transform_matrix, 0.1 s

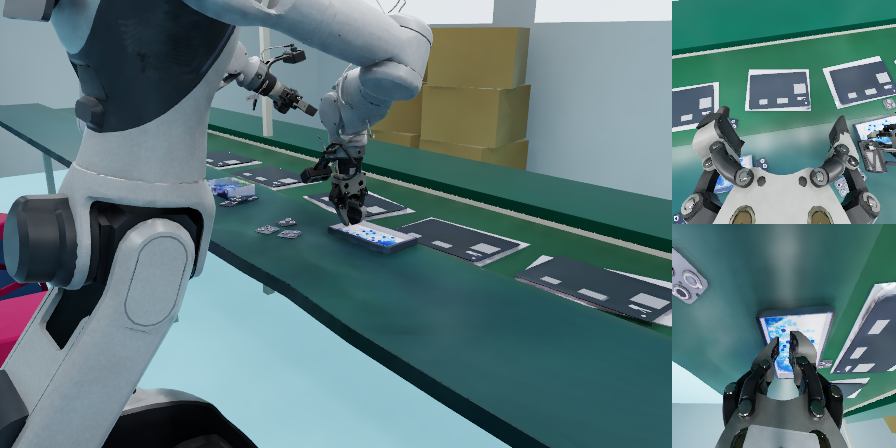R 375 -42 30, 1 0 -100, 100 -1 1, 13. L 460 246 239, 82 -12 -56, -15 -99 -1, 121. Camera -422 -1025 428, 58 75 -30, 79 -61 0
right matrix: 0.008 1.000 0.006 0.375 1.000 -0.008 -0.004 -0.042 -0.004 0.007 -1.000 0.030; gripper: 0.013
left matrix: 0.554 -0.145 0.820 0.460 -0.088 -0.989 -0.116 0.246 0.828 -0.007 -0.561 0.239; gripper: 0.121

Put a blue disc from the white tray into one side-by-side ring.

right matrix: 0.003 1.000 0.000 0.373 1.000 -0.003 -0.004 -0.040 -0.004 0.000 -1.000 0.021
